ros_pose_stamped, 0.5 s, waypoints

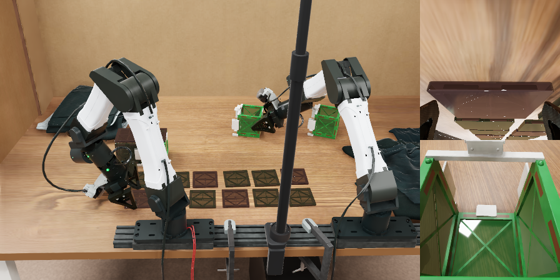R 514 -6 43, 21 82 -53, 97 -24 2, 91. L 157 368 16, 0 -49 -87, 100 1 0, 86. Camera -862 171 862, 84 -1 -54, -1 -100 0
right_pose: {position: {x: 0.5143, y: -0.0063, z: 0.0434}, orientation: {x: -0.686, y: -0.542, z: -0.386, w: 0.293}}
right_gripper: {position: 0.0911}
left_pose: {position: {x: 0.1566, y: 0.3683, z: 0.0164}, orientation: {x: 0.682, y: 0.687, z: -0.178, w: 0.179}}
left_gripper: {position: 0.0859}

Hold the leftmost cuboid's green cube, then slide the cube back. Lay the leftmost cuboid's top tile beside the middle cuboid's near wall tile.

right_pose: {position: {x: 0.5109, y: -0.0280, z: 0.0601}, orientation: {x: -0.689, y: -0.540, z: -0.386, w: 0.293}}
right_gripper: {position: 0.0914}
left_pose: {position: {x: 0.1645, y: 0.3699, z: 0.0430}, orientation: {x: 0.692, y: 0.684, z: -0.148, w: 0.176}}
